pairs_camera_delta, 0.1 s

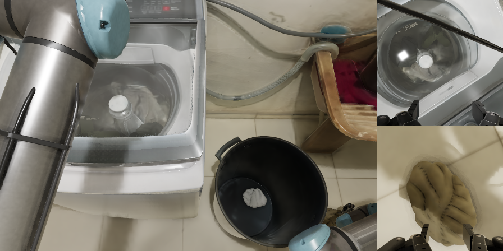R 782 485 1379, -1 41 91, -46 81 -37, 52. L -247 -215 589, -8 12 99, -83 -56 0, 78. Camera 1575, 0 -41 -91

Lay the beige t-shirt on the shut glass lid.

R: position x=+2 y=+16 z=+34 rotation rx=-0.1 ry=-0.3 rz=-0.6 | L: position x=-3 y=+111 z=-38 rotation rx=+3.4 ry=-2.7 rz=-12.1 grip=+1
